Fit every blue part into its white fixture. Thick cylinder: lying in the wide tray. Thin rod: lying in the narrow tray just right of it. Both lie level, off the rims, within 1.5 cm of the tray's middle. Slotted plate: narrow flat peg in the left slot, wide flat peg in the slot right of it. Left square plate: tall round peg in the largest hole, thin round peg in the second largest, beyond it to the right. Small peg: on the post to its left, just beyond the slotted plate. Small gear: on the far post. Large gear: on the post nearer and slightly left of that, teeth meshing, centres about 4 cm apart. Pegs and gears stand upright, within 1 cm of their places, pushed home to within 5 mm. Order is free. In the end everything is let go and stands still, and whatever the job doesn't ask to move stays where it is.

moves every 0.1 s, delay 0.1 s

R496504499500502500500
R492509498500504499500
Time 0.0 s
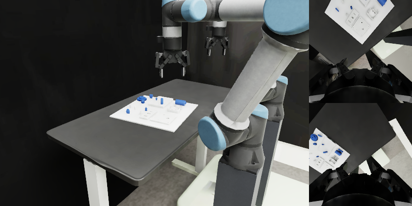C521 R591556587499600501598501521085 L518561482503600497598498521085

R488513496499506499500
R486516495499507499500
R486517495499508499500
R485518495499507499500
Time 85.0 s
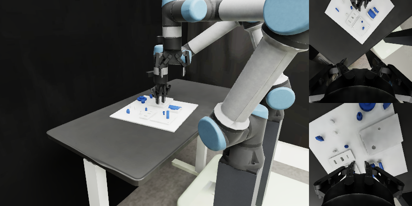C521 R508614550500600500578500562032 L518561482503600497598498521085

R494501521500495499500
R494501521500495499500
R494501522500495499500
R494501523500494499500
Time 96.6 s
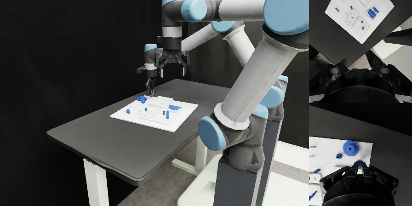C521 R494618599500600500538500593011 L518561482503600497598498521085

R500492476
R500492475
R499493475
R499493474500501500490
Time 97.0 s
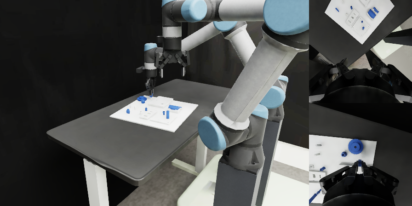C521 R494617594500600500539500592011 L518561482503600497598498521085

R499494477
R500494477
R500495477500502500490
R500495476
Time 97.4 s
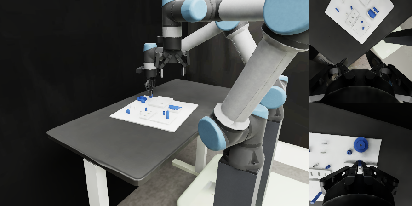C521 R494616589500600500539500592011 L518561482503600497598498521085

R500495475501502499490
R500495475
R500495475
R500496475
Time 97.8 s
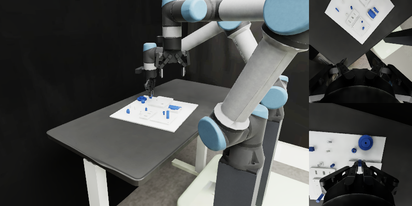C521 R494615583501600500540500591011 L518561482503600497598498521085

R500496476
R500496476500501499490
R500497476
R500497475
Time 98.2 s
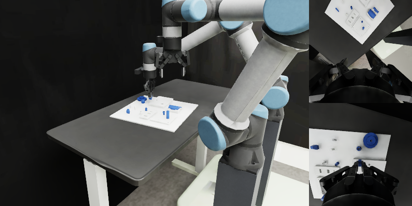C521 R494615577502600500541499591011 L518561482503600497598498521085

R500497475501501499490
R500497474
R500497474
R500497474501501499490
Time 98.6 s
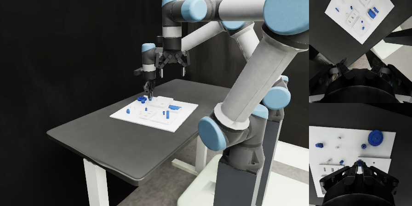C521 R493614571503600501542498591011 L518561482503600497598498521085

R500497476
R500498476
R500498476501501499490
R500499476
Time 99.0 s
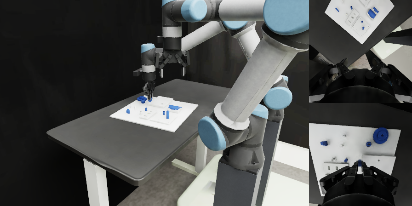C521 R493614566503600501542498591011 L518561482503600497598498521085

R500499475501501498490
R500499475
R500499475
R500499475
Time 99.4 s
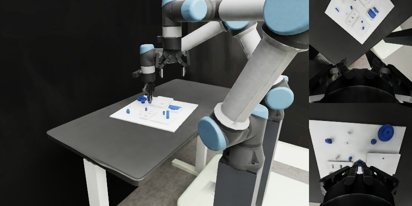C521 R493614560505600502543496590011 L518561482503600497598498521085

R499499476500501499490
R499500476
R499500476
R499501476501501499490
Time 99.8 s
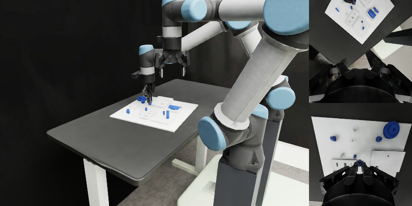C521 R493614554506600502543496590011 L518561482503600497598498521085

R499502476
R499502477
R499503479500501499490
R499503480
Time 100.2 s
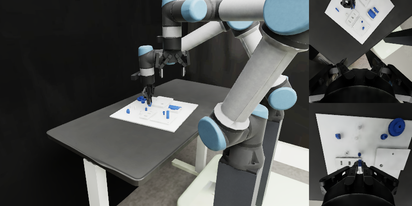C521 R493615549506600502544495590011 L518561482503600497598498521085

R500503482
R500502484500501499490
R500502486
R500503488
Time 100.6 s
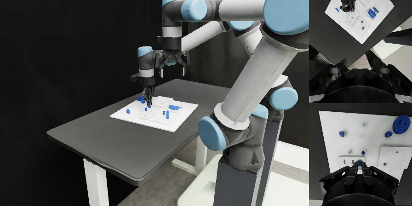C521 R493615544507600502544495589011 L518561482503600497598498521085

R499504489
R499505490
R499505491
R499505492
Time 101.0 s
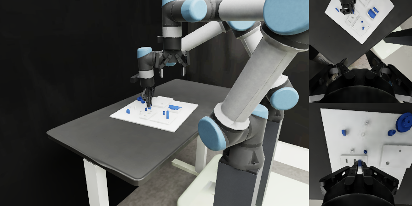C521 R493616542507600502545495589011 L518561482503600497598498521085

R499504493
R499504493500501500490
R500504494
R500504494
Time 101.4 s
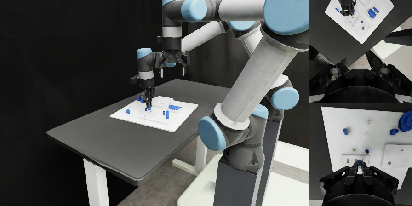C521 R492617540508600502545495589011 L518561482503600497598498521085

R500504494
R500504495
R500504495
R500504495
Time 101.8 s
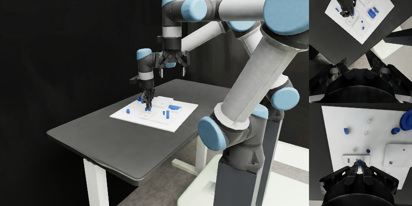C521 R492617539508600502545494589011 L518561482503600497598498521085

R500504495
R500504495
R500504495
R500504495
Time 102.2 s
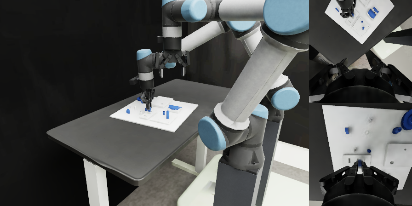C521 R492618538507600502545494589011 L518561482503600497598498521085

R500504495
R500504495
R501504496
R501503497
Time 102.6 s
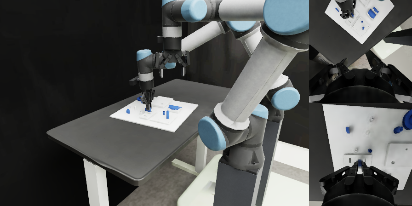C521 R492618538508600502545494589011 L518561482503600497598498521085

R501503497
R501502498
R500502498
R500502499
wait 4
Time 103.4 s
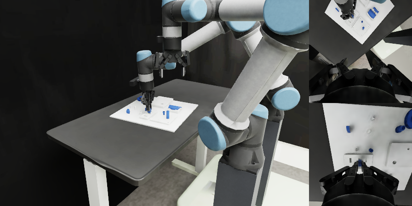C521 R492619537508600502545495589011 L518561482503600497598498521085

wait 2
R500501500
R500502500
R500504500
R500504500
R500505500
R500505500
R501504500
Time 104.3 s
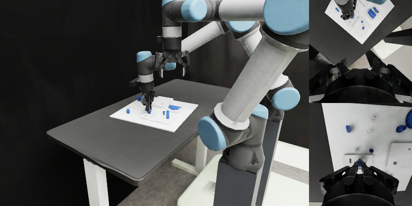C521 R492620537508600502545495589011 L518561482503600497598498521085

R501504500
R501504500
R500503500
R500504500
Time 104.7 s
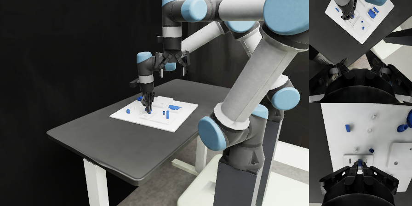C521 R492621537508600502545495589011 L518561482503600497598498521085

R500504500
R500503500
R499503500
R499502499
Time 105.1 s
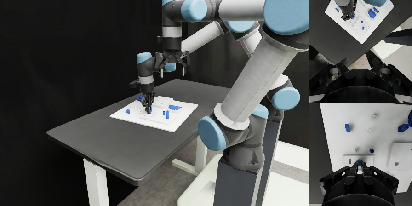C521 R492622537508600502545495589011 L518561482503600497598498521085

R498502499
R498502499
R498502499
R498502500
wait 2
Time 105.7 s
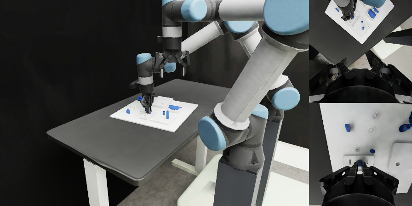C521 R492623537508600502545495589011 L518561482503600497598498521085

hold
hold
hold
R500500500500501500521
R500500500500501500521
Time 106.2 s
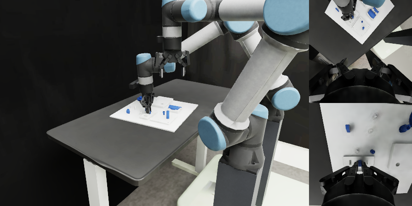C521 R492623537508600502545495589011 L518561482503600497598498521085

R500500500500501500521
R500500500500500500521
R500500500500500500516
hold
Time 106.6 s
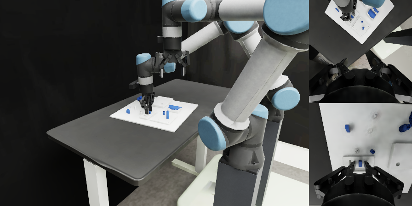C521 R492623537508600502546494589031 L518561482503600497598498521085

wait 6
R500494502
R499488505
R499483507
R498481508
R497482513
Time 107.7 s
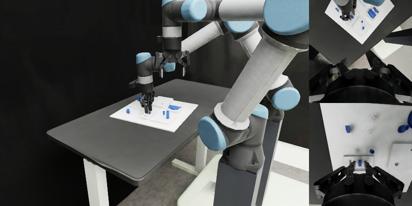C521 R492621537508600502546494589032 L518561482503600497598498521085

R496485517
R496488521500500501500
R495490524
R495491525500500502500
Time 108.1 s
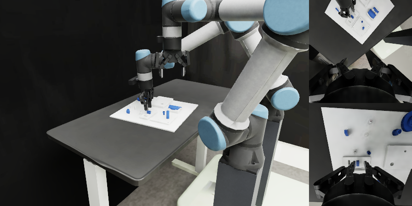C521 R491618540508600502546495589032 L518561482503600497598498521085

R495491526
R496492523
R495493523
R495494523500501502500
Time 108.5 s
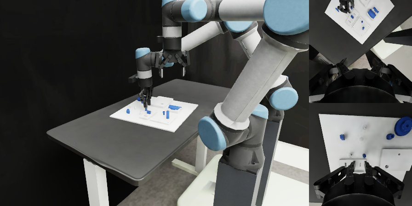C521 R489617546506600502545495589032 L518561482503600497598498521085

R495495524
R495496525
R495496526
R495497526499500501500
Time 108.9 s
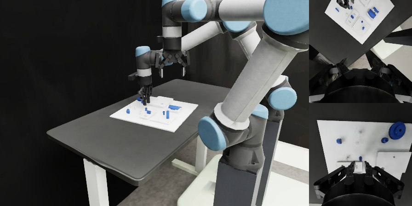C521 R488615551505600502546496589032 L518561482503600497598498521085

R495498525
R495499525499500501500
R495500525
R495500525499501501500
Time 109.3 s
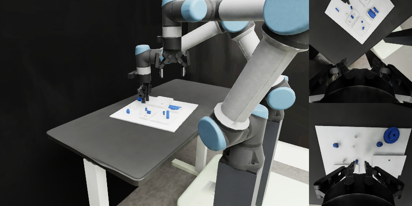C521 R487615557504600502546497589032 L518561482503600497598498521085

R496501526
R496501526499501501500
R496501526
R496501525500500501500
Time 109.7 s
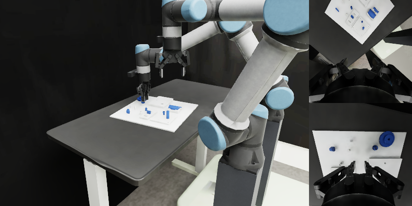C521 R486614563503600501546498589032 L518561482503600497598498521085

R495501525
R495502525500500502500
R495502525
R495503524
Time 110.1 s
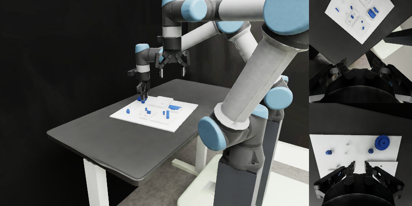C521 R484615568502600501546498589032 L518561482503600497598498521085

R496503522
R496503520
R497502518
R497502517499501501500
